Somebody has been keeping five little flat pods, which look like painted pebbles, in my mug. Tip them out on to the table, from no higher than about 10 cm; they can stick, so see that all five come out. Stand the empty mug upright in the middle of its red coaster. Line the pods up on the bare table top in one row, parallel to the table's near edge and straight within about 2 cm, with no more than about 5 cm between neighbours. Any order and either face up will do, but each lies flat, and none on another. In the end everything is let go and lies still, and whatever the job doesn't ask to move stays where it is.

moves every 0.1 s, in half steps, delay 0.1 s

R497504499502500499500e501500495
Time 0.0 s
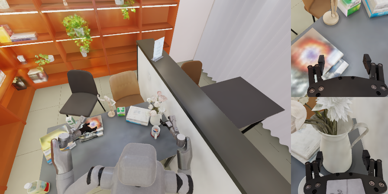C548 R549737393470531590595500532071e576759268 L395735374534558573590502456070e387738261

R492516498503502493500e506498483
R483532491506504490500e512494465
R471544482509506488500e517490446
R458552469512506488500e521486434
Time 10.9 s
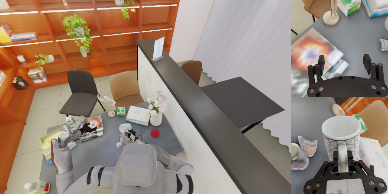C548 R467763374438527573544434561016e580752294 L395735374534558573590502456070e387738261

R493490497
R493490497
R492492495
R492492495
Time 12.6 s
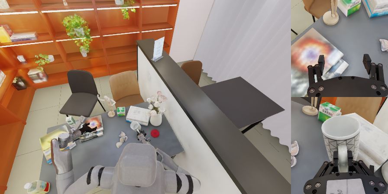C548 R495760374456515588585474547016e589752271 L395735374534558573590502456070e387738261

R693534469478558537490e550452405
R653532464480546526490e540454430
R594520474488528514490e525470460
R537508487495510503490e509486483
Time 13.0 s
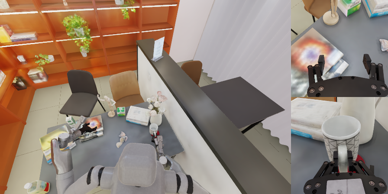C548 R530766369487522597599502513016e598744254 L395735374534558573590502456070e387738261

R507502496
hold
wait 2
R501512502e497502499
R500538500e492506498
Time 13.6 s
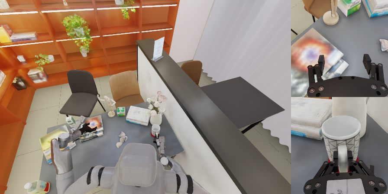C548 R533767368489523597599503510016e599743252 L395735374534558573590502456070e387738261

R500548500e490508499
R498532497e493506500
R497508499
hold
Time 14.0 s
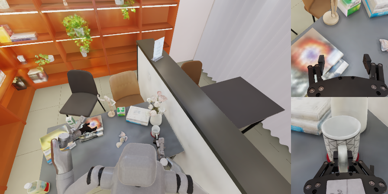C548 R533773369489522597599503510016e598744252 L395735374534558573590502456070e387738261

hold
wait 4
R500502500500500500540
R500502500500500500540
R502502499500500500540
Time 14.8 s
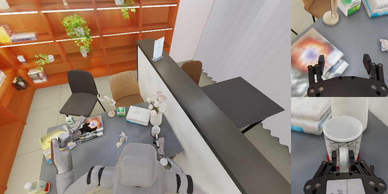C548 R533773369489522597599503510021e598744252 L395735374534558573590502456070e387738261

R500500500500500500529
R500502500500500500515
R502502499500500500507
hold
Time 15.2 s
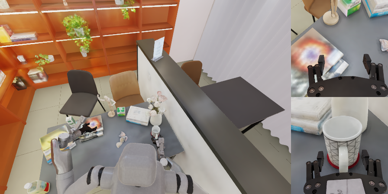C548 R533773369489522597599503510068e598744252 L395735374534558573590502456070e387738261

hold
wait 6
R501478483503502498500e508488490
R504434449511502496500e530464475
R503422438512500497500e535454472
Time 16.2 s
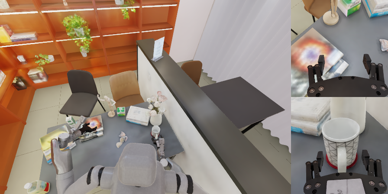C548 R534769366491520598600501509069e599743251 L395735374534558573590502456070e387738261

R499460463506498499500e521472485
R498492489
hold
hold
